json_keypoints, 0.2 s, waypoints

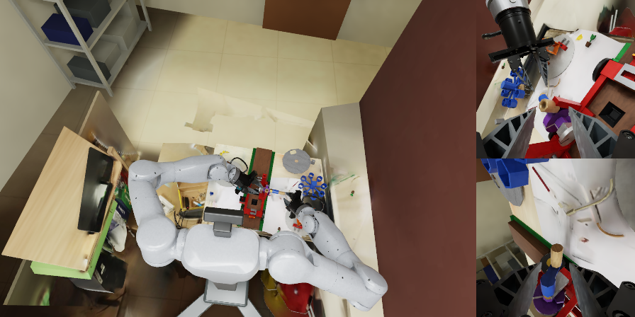R 357 -254 74, 66 43 -62, -70 7 -71, 30. L 352 -120 139, -8 -80 -60, -48 56 -68, 36. Camera -155 -47 1355, 48 3 -88, 10 -99 2
{"right": {"points": [277.3, -305.7, 147.8, 374.4, -256.2, 91.7, 339.0, -252.6, 56.1]}, "left": {"points": [360.9, -24.4, 210.8, 338.0, -104.4, 119.8, 365.2, -135.6, 157.7]}}

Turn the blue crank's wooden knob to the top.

{"right": {"points": [278.1, -304.9, 148.8, 375.4, -254.8, 93.3, 339.7, -251.1, 57.4]}, "left": {"points": [354.5, -25.4, 217.9, 331.6, -98.9, 121.9, 350.1, -134.2, 160.5]}}
